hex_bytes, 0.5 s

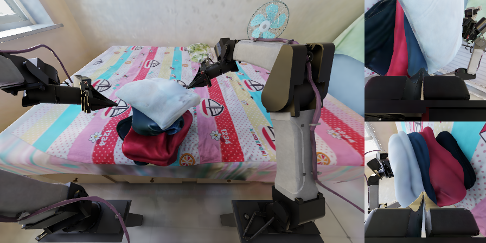R 35 281 465, -87 49 7, 49 87 -3, 0. L -261 276 333, 71 49 50, 41 -87 27, 0. Camera 468, 0 75 66, 100 0 0

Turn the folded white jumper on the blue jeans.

80580980A80B80B7F8FFF8057FA8067EF8017F6FFF
